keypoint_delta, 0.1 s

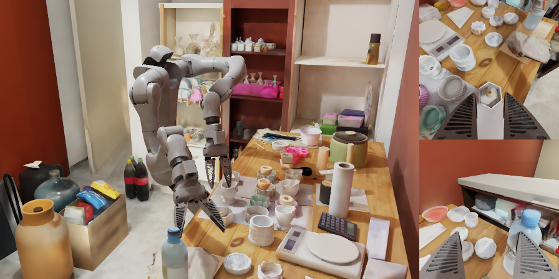R -22 619 922, 28 44 -85, -95 0 -31, 119. L 42 671 1326, 12 87 -49, -97 0 -24, 59. Base. Camera 821, 0 34 94, 100 0 0

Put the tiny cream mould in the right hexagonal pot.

L499495508496501499505500501 B500500500
